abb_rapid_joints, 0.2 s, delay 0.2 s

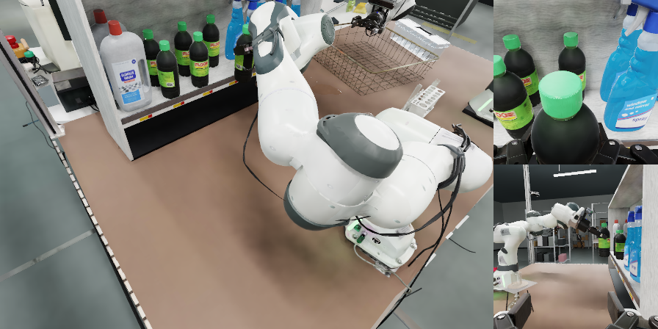R joints 5 35 12 -101 88 97 -136, 566 -99 283, -18 98 0, 98 18 -1, 88. L joints 96 78 -100 -141 128 129 -66, 626 542 322, 86 0 -51, -1 -100 -1, 65. Camera -58 1145 768, 47 -47 -75, -63 -77 9
T_ROB_R: MoveAbsJ [4.6,35.3,12.3,-100.8,87.9,97.0,-136.3], vmax, fine, tool0;
T_ROB_R: g_MoveTo 88.1;
T_ROB_L: MoveAbsJ [96.2,78.0,-99.6,-141.2,127.9,129.3,-65.9], vmax, fine, tool0;
T_ROB_L: g_MoveTo 65.3;

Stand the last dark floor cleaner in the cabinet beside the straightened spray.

T_ROB_L: MoveAbsJ [93.4,77.9,-98.9,-138.6,127.0,128.7,-65.9], vmax, fine, tool0;
T_ROB_L: g_MoveTo 25.0;
